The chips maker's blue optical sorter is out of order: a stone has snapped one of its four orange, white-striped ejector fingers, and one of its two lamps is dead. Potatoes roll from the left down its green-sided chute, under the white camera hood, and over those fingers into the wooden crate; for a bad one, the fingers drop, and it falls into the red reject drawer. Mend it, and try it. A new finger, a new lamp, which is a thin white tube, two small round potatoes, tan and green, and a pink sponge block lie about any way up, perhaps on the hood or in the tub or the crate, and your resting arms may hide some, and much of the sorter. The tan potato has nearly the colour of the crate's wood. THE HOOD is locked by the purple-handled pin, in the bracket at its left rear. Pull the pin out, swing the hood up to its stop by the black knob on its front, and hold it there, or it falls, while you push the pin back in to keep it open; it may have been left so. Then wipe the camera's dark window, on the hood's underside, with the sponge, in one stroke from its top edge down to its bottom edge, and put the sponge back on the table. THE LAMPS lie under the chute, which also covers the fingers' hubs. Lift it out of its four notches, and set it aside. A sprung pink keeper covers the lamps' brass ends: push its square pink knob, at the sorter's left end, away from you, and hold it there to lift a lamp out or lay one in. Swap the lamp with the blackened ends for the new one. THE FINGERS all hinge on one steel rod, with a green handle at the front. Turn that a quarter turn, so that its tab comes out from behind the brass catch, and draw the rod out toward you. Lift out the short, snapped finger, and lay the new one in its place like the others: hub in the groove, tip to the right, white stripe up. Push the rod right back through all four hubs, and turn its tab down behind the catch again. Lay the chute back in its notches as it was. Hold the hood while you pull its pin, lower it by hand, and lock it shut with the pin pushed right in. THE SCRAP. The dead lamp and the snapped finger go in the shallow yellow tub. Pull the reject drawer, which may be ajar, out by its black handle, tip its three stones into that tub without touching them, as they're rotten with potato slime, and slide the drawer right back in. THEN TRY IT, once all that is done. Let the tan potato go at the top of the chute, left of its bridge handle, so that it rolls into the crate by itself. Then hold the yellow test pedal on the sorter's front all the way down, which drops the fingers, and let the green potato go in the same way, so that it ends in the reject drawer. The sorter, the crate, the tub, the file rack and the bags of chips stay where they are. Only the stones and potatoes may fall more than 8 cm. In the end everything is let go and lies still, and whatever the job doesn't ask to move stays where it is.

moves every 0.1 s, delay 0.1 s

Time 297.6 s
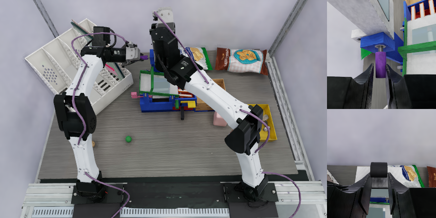C561 R500640411498508600600498502024 L479679416589537527505552414017

R498484503506499504490 L489497497501498502490
R498484503506499504490 L484492495502498502490
R498484502506499504490 L485492495502498502490
R498484503506499504490 L485493495
R498484503506499504490 L487495497
R498484503506499504490 L490498498498498501490
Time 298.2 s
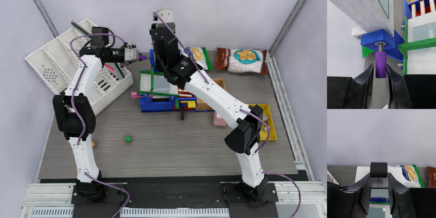C561 R500640411498508600600498502024 L476679416589537528505552415017

R498484502506499504490 L502500500499500501490
R498484502506499504490 L509497501
R498484503506499504490 L510494503504502501490
R498484503506499504490 L510493504505502500490
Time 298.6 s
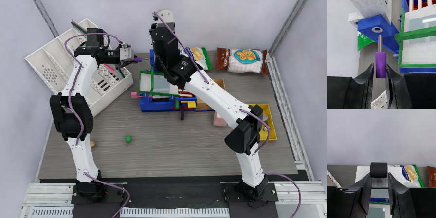C561 R500640411498508600600498502024 L472681415588539528507547412017

R498484503506499504490 L510493505505502500490
R497484502506499504490 L510493505505502500490
R497484502506499504490 L511493505505502500490
R497484502506499504490 L511493505505502500490
R498484503506499504490 L511493505505502500490
R498484503506499504490 L510492505506502501490
R498484503506499504490 L510493505506502501490
R498484502506499504490 L509493506505501501490
R497484502506499504490 L509493506505501500490
R497484502506499504490 L509493506505501500490
R498484503506499504490 L508493506505501501490
R498484503506499504490 L508493506505501501490
R498484503506499504490 L508493505505501501490
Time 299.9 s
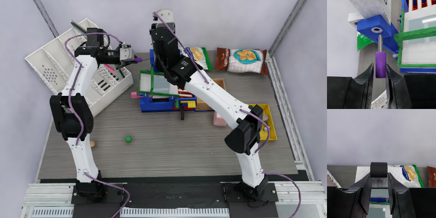C561 R500640411498508600600498502024 L473681415588539528507547412017

R497484502506499504490 L508493505505501501490
R498484502506499504490 L508493505505501501490
R498484503506499504490 L508493505505501501490
R498484503506499504490 L508493505505501500490
R498484503506499504490 L507493506505501500490
R497484502506499504490 L504494506505501500490
R497484502506499504490 L503494505504500500490
R498484502506499504490 L503494505503500500490
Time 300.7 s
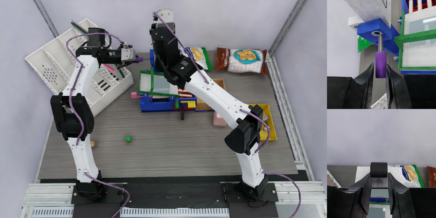C561 R500640411498508600600498502024 L474681415588539528506548413017

R498484503506499504490 L502494505503500500490
R498484503506499504490 L503495504503500500490
R498484503506499504490 L503495504503500500490
R499486490506499506490 L502495504503500500490
R500487478507499508490 L503495504
R502497467502499506490 L503495504
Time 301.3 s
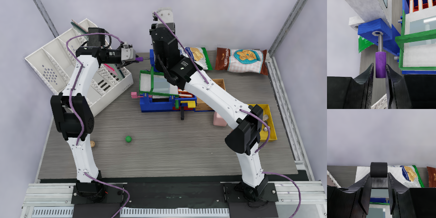C561 R500640411498506600600499502024 L474680415588538528506549413017

R504506459496500503490 L503495504
R505511456493500502490 L503495504
R505515454491500502490 L503495504
R504511464493500502490 L503495504
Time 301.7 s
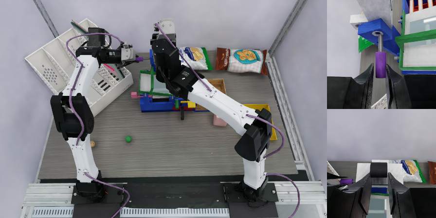C561 R500645400497510599600500503024 L474680416588538528506549413017

R505515465493500502490 L503495503
R505518464492500502490 L502495503
R505518466493500502490 L502496502
R505523466491500502490 L502496502
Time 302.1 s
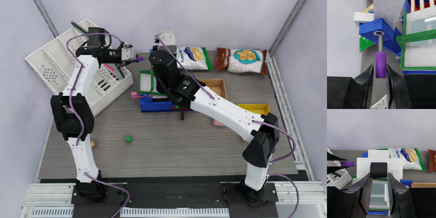C561 R500651391497517598600500503024 L474680416588539529506550414017

R505527467491500502490 L502496501
R505526469491500502490 L502497501
R503531470490499502490 L502497501
R501534472490498502490 L502497501
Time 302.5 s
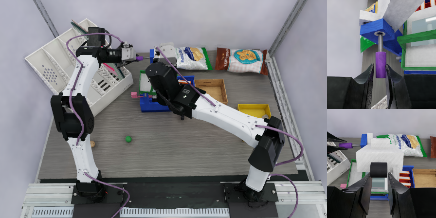C561 R500659384497524597600500503024 L474680416588538529506551414017

R500534474490497502490 L502498500
R500538476489498502490 L501498500
R500541479489498502490
R500535483490498502490
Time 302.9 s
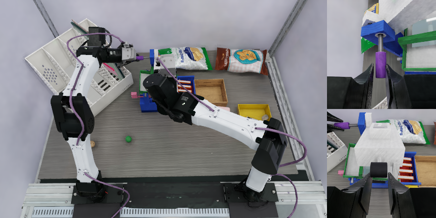C561 R501668378497531595600500503024 L474680416588538529506551414017

R501540488490499501490
R502541493490499501490
R502544496490500500490
R500536497492500500490
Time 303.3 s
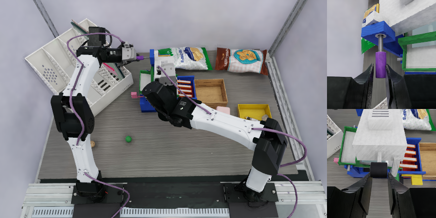C561 R501679375497539592600500504024 L474679416588538529506552415017

R497532500493500502490
R495528503495500503490
R494525504496500504490
R494523505497500504490
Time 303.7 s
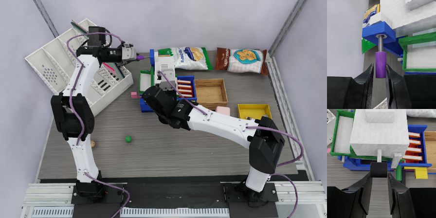C561 R501688374497546589600500504024 L475679417588538529506552415017

R495516506499500504490
R495511506501500504490
R495508506502500504490
R495510506501500504490
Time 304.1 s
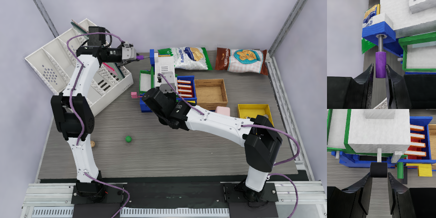C561 R501693374497548588600500504024 L475679417588538529506552415017

R495510506501500504490
R495510505500500504490
R497508503500500502490
R500506501499501501490
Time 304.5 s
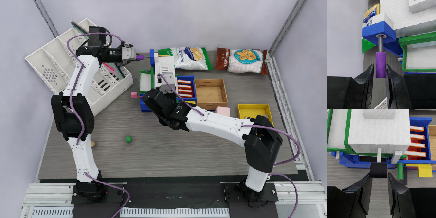C561 R501693374497547588600500504024 L475679417588538529506551414017

R500506501
R500506501
R500506501
R500506501
R500506501
R500506502
R500506501
R500506501
R500506501 L506501502501500501490
R500506501 L510502505502499502490
R500506502 L513501505502499502490
R500506501 L515501505503499502490
R500506501 L514501506503498502490
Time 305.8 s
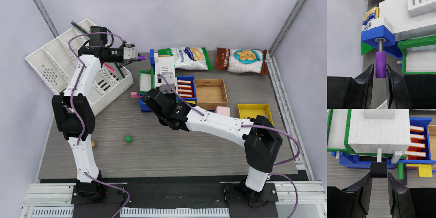C561 R501693374497547588600500504024 L477679416588538528506551414017

R500506501 L512501505502498502490
R500506501 L512501505502498502490
R500506501 L512501505502498502490
R500506501 L509501505502498502490
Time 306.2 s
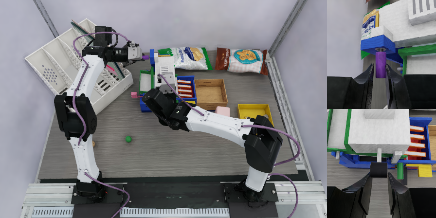C561 R501693374497547588600500504024 L481679416588538528505551414017

R500506501 L509501505502498501490
R500506501 L510500505503498501490
R500506501 L511500505503499502490
R500506501 L511500505504499502490
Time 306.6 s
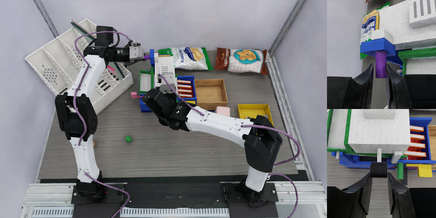C561 R501693374497547588600500504024 L481679417588538529506550414017

R500506501 L511500505504499502490
R500506501 L509499502503500501490
R500506501 L508498500502501501490
R500506501 L508498500
R500506501 L508498500
R500506501 L508498500
R500506501 L508498500
R500506501 L508498500
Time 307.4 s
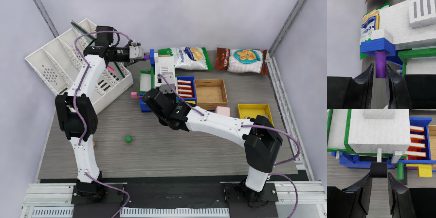C561 R501693374497547588600500504024 L481679416588538529506550413017

R500506501 L507499500
R500506501 L507498500
R500506501 L507499500
R500506501499501501521 L507499500502501500518
R500506501499501501521 L507499500502501500518
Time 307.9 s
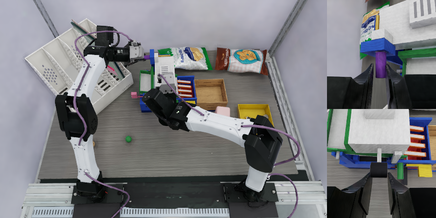C561 R501693374497547588600500504024 L481679416588539529506550413017

R500506501499501501520 L507499500502501500517
R502503499
R503499497 L491500505
R503498497 L492500504
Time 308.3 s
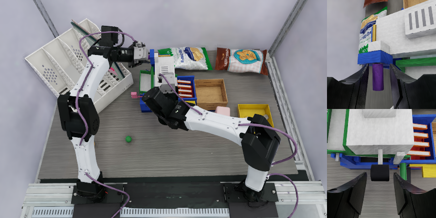C561 R500695375497548588600503502043 L486678415588538526504551414032

R503498497501499497500 L493500504
R505500497500499496500 L492493502502498500500
R506502498500499495500 L491486500503498500500
R511490483500500494500 L480475496504499499500
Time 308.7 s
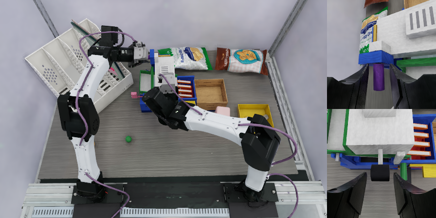C561 R500695375497548588600503502043 L486678415589538527504551414032

R515479468501500493500 L469464491505500498500
R528483457497499493494 L463468481502500499500
R540485450494498494494 L463476470499500499500
R561496462490500493479 L475481457499499500507
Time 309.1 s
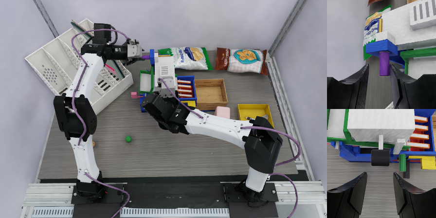C561 R501695368496551586600501504040 L479674416588537529506552415032

R573508476487501492483 L486484448500498500507
R568516502486500494474 L485497442493492501512
R561518525487500497485 L478503445488486502508
R544522536488497498483 L466519454476476503509
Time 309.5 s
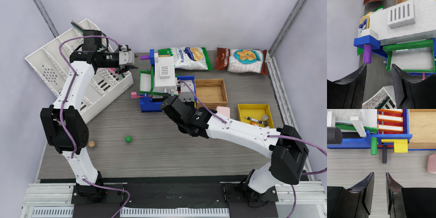C561 R523698365502561579600499498006 L474671398587539530509548413044

R529526537490493498495 L456535462466469505505
R512524529494491498500 L448545469460462505507
R500524522496490497500 L445551469458459504505
R495514511498491497500 L447549464458457504507
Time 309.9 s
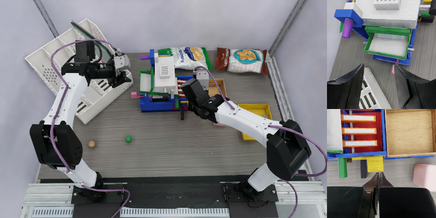C561 R533705376502568574600500496000 L465677390578549538529526408049

R495503505500492497500 L448543460461456503505
R496494502501495499500 L450538458464455503507
R496491501502498501500 L450537455465454503505
R498492501 L452537453466452503507
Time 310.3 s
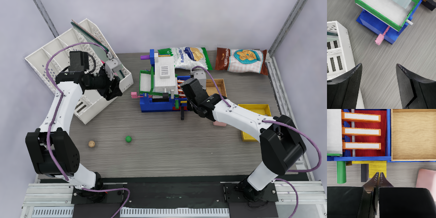C561 R531709379499569572600501501000 L452688381561566545562496422056

R498492501 L453537451467451503505
R499492501 L454536449468450503507
R499492500 L455535447470450504505
R500492500 L457533446472449505500
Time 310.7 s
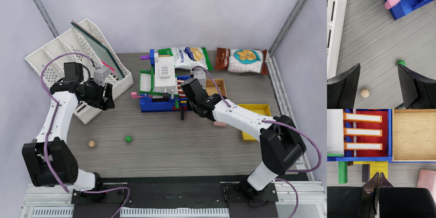C561 R531708379498569573600502501000 L440698368538581545591478464064

R500493500 L459533444473448506500
R500493500 L460531442475447506500
R500492500 L461530441477447507500
R500493500 L462530440478446509500
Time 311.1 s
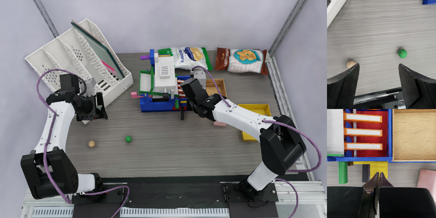C561 R530708379498569573600502501000 L431705357518590539597478507064

R500493500 L463529439479446510500
R500493499 L464530447484448511500
R500493499 L464531454488451512500
R500493500 L471536464490463511500
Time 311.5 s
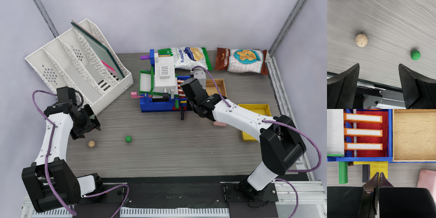C561 R530708379498569573600502501000 L423712343497596528584487553064

R500493500 L477540474491474509500
R500493500 L483531484493484507500
R500493499 L486521489495490506500
R500493500 L489511492497495505500
